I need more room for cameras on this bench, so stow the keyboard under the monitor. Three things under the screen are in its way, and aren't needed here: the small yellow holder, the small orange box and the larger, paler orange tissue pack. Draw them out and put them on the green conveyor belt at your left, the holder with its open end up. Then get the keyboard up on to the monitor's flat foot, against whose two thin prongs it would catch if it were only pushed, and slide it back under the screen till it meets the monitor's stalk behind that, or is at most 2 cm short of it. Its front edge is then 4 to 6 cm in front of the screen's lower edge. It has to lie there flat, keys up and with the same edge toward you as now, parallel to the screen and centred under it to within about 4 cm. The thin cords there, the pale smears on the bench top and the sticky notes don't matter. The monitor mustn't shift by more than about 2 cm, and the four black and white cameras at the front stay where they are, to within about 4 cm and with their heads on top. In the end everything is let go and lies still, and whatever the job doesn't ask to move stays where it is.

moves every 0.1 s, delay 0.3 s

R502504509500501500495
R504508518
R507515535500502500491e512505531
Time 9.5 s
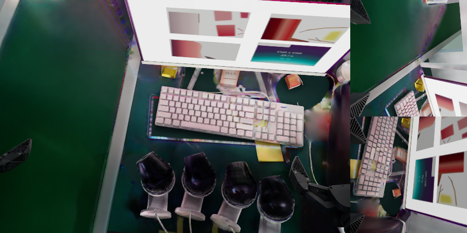C568 R576654299498556583600500502108e592642175 L414659316542559569586499449108e415641197

R510521549500503500493e512507542
R511528555499504500490
R511531557499504500493
R510535556500503501488
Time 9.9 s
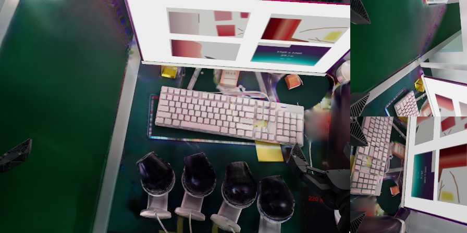C568 R579659309501556583600500499102e594644183 L414659316542559569586499449108e415641197

R511538554500503501491
R513543550499503500487
R513544549499503500490
R512544547499503500491
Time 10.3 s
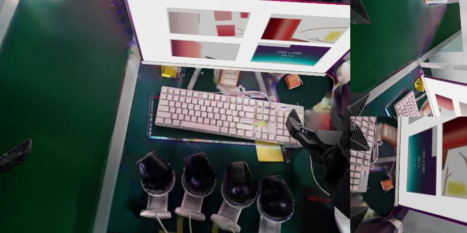C568 R585672331506556582600500493090e595646200 L414659316542559569586499449108e415641197

R511543546499503500495
R508537540
R506532536
R504521525
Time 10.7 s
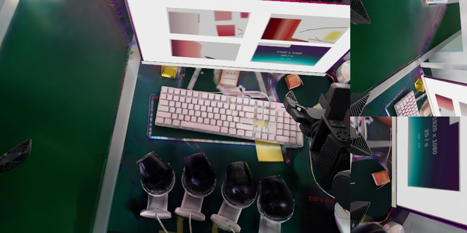C568 R591691351510557581599500488078e593646215 L414659316542559569586499449108e415641197

R501512516
R499504508
R499501503
hold
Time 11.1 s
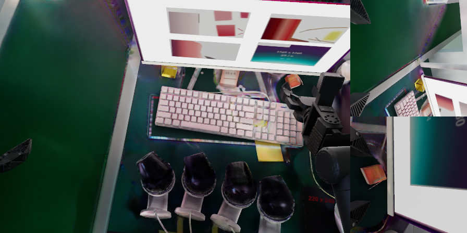C568 R594702363511558581599500487077e589644228 L414659316542559569586499449108e415641197

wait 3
R497501504500501500500
R495502507500502500500
R495505513500502500495
R498508517500502500495
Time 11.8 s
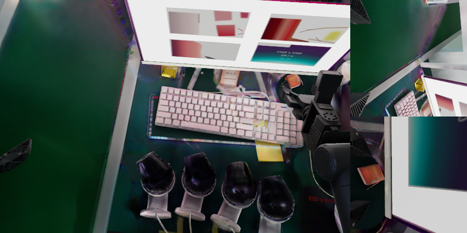C568 R594703365511558581599500487077e588644231 L414659316542559569586499449108e415641197

R499507515
R500505511e503491515
R501502506500500500460e506494508
R504500502500499499460
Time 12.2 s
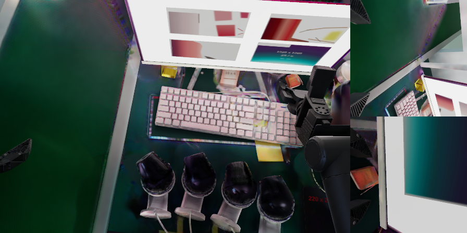C568 R593706369513558581599500484073e584642236 L414659316542559569586499449108e415641197

R502500500500500500460
R502501499500500500475
R501501499500500500486
R502501499500500499488
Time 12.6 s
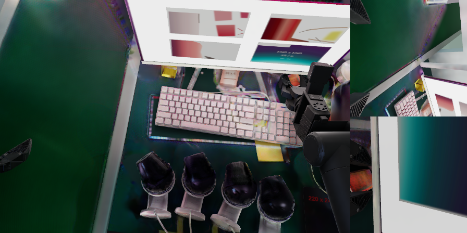C568 R592706372512557581599501485039e585640239 L414659316542559569586499449108e415641197

R501501499500500499488
R501501499500500500488
hold
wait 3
R500498497
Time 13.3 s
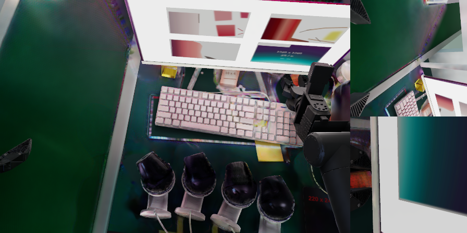C568 R592706372512557581599500485033e585640239 L414659316542559569586499449108e415641197

R499495494
R498489488
R498483485500501500490
R498480482
R496479480e516504477
R497477476e517503475
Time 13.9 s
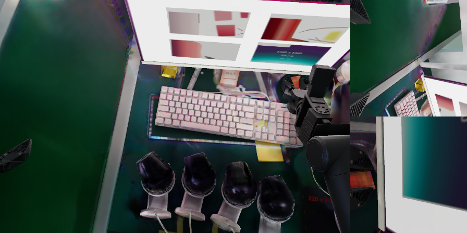C568 R592704368513558581599500485033e587642234 L414659316542559569586499449108e415641197

R497476474
R491474472
R488472470
R472474471501495501490
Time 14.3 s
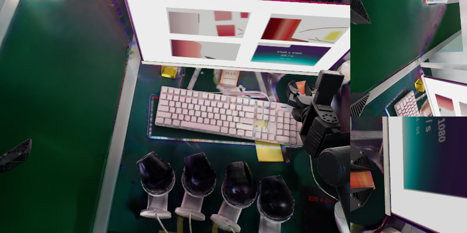C568 R591696359513558580599500484032e593644225 L414659316542559569586499449108e415641197

R459477473501490501490
R449481474501488500490
R443483475501487500490
R439484475500486501490
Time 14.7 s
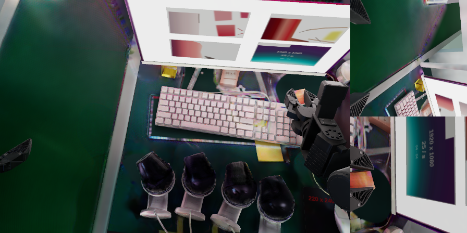C568 R583685347509558581599500489032e596645215 L414659316542559569586499449108e415641197

R441483476500486500490
R441482477501486500490
R440482476501486501490
R440483475500486501490
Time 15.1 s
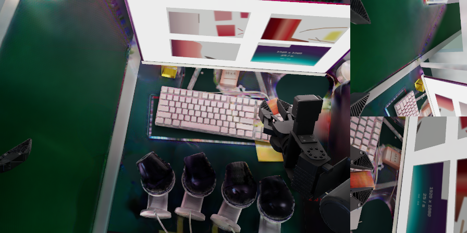C568 R560679337494558581600500507032e596645210 L414659316542559569586499449108e415641197

R440482476500486500490
R439480477501486501490
R438480477501486501490
R438485476501486501490
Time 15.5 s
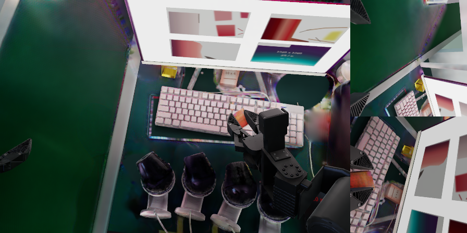C568 R537674326479559578596500527032e595646210 L414659316542559569586499449108e415641197

R437487477501486501490
R439494476501485500490
R438496476501485501490
R438500475501486501490
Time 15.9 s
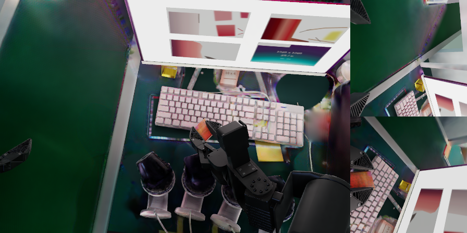C568 R513668316463559572589500545032e590647215 L414659316542559569586499449108e415641197

R438501475501486501490
R438503474500485500490
R440504476500486500490
R443513478501487500490
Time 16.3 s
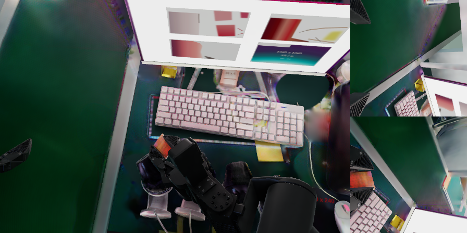C568 R488668306449558564578500562032e583648221 L414659316542559569586499449108e415641197

R446523478501487500490
R451533477500488500490e488495517
R453537479500489500490e486496516
R455540480501489499490
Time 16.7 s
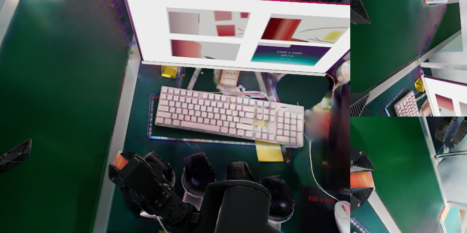C568 R465673297438558553565500576032e575648227 L414659316542559569586499449108e415641197

R455539480501489500490
R463538485500491500490
R472538491500494499490
R484532497500497499490
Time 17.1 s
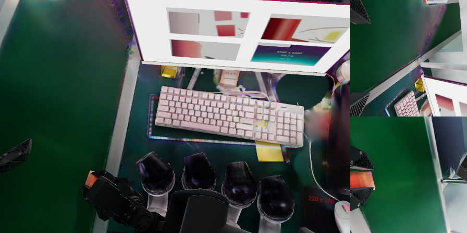C568 R446689289430557543553500585032e568647232 L414659316542559569586499449108e415641197

R492527499
R497517501
R497510499
R497502499501499501527
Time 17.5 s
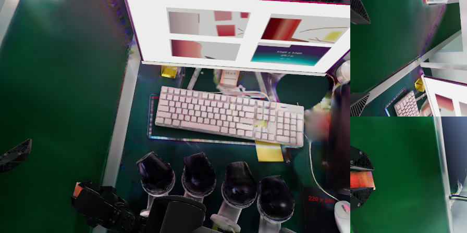C568 R436703286427558537546500589032e561647233 L414659316542559569586499449108e415641197

R498501499500499500527e500498505
R499500499500500500521e500498505
R499498502501500500508
R499498501
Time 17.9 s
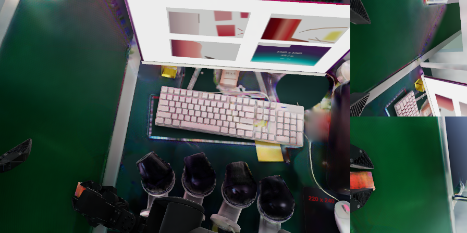C568 R436707285427558537546501589042e559647233 L414659316542559569586499449108e415641197

R499498501
hold
hold
hold
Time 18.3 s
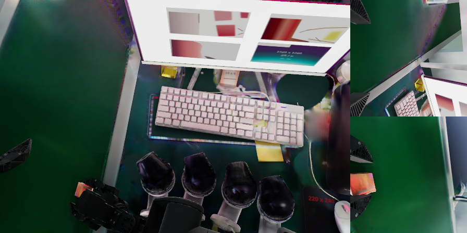C568 R436707285427558537546500589057e559646233 L414659316542559569586499449108e415641197

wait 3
R502493499
R503486498
R507470499
R512458500
R521452507500504502506
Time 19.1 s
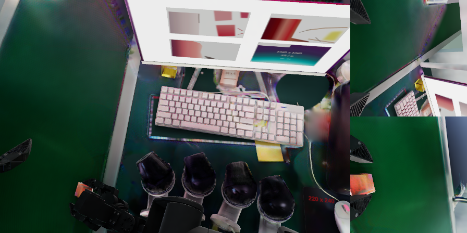C568 R436705284427558537545500589057e561646234 L414659316542559569586499449108e415641197

R529454511498507502506
R539457517497510501508
R544458520497512502505
R548461523496513502507e525499495
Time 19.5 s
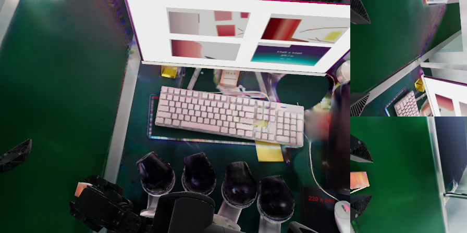C568 R442690285428558538548502588059e567646235 L414659316542559569586499449108e415641197

R550464523495513502505e522498496
R553472526496513502507
R555481527496514502505
R559495526495515501508 L508503504500499500500
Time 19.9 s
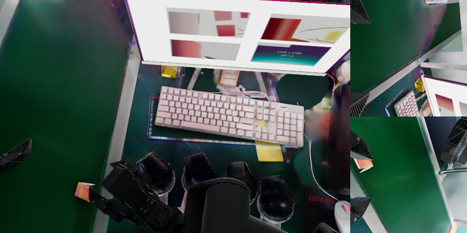C568 R460674291434560545562508578067e576646232 L414659316542559569586499449108e415641197

R561500527495516502506 L515506508501498500500
R563505526494516501508 L533511517501496499492
R562505526494516501506 L545515523501493499492
R562506526495516501508 L557516527502494499490
